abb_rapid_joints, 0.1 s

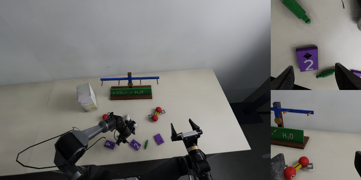R joints 7 -1 0 -5 14 0, 183 -282 214, 99 11 -13, 12 -99 7, 100. L joints -47 105 -58 -29 46 -73, 178 10 71, -14 -29 -95, 73 -68 10, 57. Camera -87 -25 983, 56 -3 -83, -9 -100 -3
T_ROB_R: MoveAbsJ [7.0,-1.0,0.3,-4.6,14.0,0.3], vmax, fine, tool0;
T_ROB_R: g_MoveTo 99.8;
T_ROB_L: MoveAbsJ [-46.5,105.4,-58.0,-29.4,46.2,-72.8], vmax, fine, tool0;
T_ROB_L: g_MoveTo 57.3;

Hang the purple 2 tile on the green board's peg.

T_ROB_L: MoveAbsJ [-47.6,107.3,-59.3,-30.5,48.1,-74.5], vmax, fine, tool0;
T_ROB_L: g_MoveTo 56.3;
